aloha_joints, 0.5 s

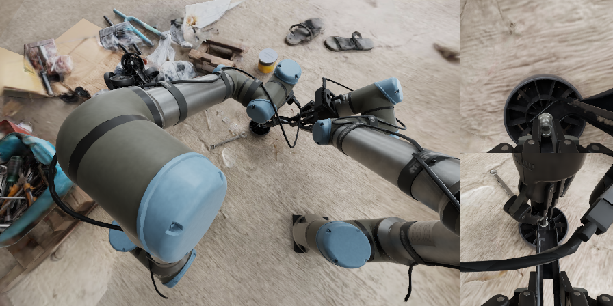R joints -84 -97 -132 -31 127 -72, 440 -231 118, 9 63 -77, 99 -15 0, 25. L joints -122 -118 -96 -60 95 18, 459 -103 63, 0 8 -100, -77 -64 -5, 14. Camera 76 -2 770, 31 5 -95, 6 -100 -3
[-2.125, -2.055, -1.679, -1.039, 1.664, 0.316, 0.16, -1.461, -1.687, -2.304, -0.542, 2.222, -1.258, 0.29]

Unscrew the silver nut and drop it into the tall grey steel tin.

[-2.126, -2.048, -1.671, -1.050, 1.664, 0.314, 0.00, -1.461, -1.687, -2.304, -0.542, 2.222, -1.258, 0.00]
